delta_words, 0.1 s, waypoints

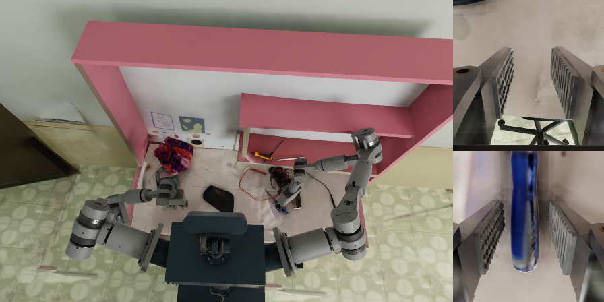R 293 1417 420, -6 99 -10, 79 11 60, 34. L -230 1353 397, 0 100 1, 100 0 2, 29. Camera 1438, 0 89 47, 100 0 0

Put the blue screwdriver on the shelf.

R tipaway 0 close 22 L left 1 away 1 tipright 1 open 1
